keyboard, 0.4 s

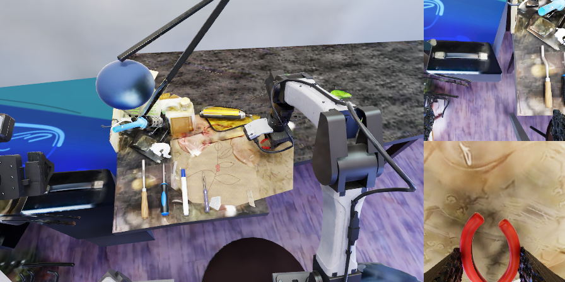R 195 674 431, 0 100 -3, -29 3 96, 44. L -343 397 192, -9 82 57, 99 4 10, 94. Camera 709, 0 84 54, 100 0 0

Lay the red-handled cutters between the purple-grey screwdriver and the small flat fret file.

R> d2 f11 s2 k1 e1 x6
